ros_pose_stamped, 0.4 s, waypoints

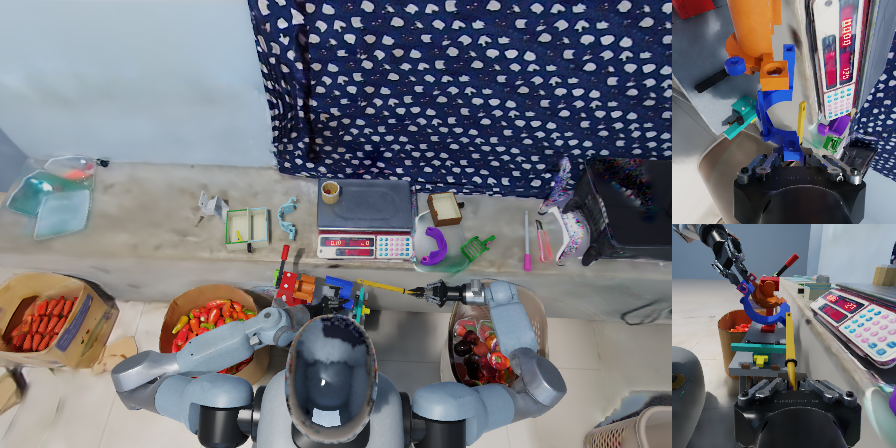R 451 -249 12, 14 93 -35, 99 -13 5, 11. L 368 -26 100, 45 -67 -59, 60 -25 76, 22. Camera -88 -12 1334, 52 2 -85, 4 -100 0
right_pose: {position: {x: 0.4508, y: -0.2493, z: 0.0120}, orientation: {x: -0.608, y: -0.553, z: -0.441, w: 0.360}}
right_gripper: {position: 0.0108}
left_pose: {position: {x: 0.3678, y: -0.0261, z: 0.1003}, orientation: {x: 0.789, y: 0.412, z: 0.051, w: 0.452}}
left_gripper: {position: 0.0221}

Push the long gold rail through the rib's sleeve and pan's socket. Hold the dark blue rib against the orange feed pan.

right_pose: {position: {x: 0.4509, y: -0.2497, z: 0.0121}, orientation: {x: -0.608, y: -0.554, z: -0.441, w: 0.360}}
right_gripper: {position: 0.0000}
left_pose: {position: {x: 0.3706, y: -0.0155, z: 0.0936}, orientation: {x: 0.780, y: 0.426, z: 0.047, w: 0.456}}
left_gripper: {position: 0.0000}
